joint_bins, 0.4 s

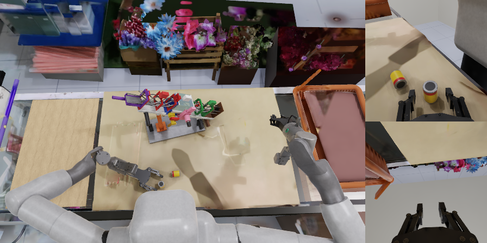R joints 46 105 -29 -116 -44 -49 39, 429 -427 246, 70 -8 -71, 12 99 1, 28. L joints -89 63 128 -104 -62 -30 -59, 229 71 32, -38 -88 -27, -92 40 -1, 54. Camera 41 -40 1125, 40 -1 -92, -3 -100 -1

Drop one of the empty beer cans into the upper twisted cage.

128 128 128 128 128 128 128 98 129 126 128 127 130 128 132 191
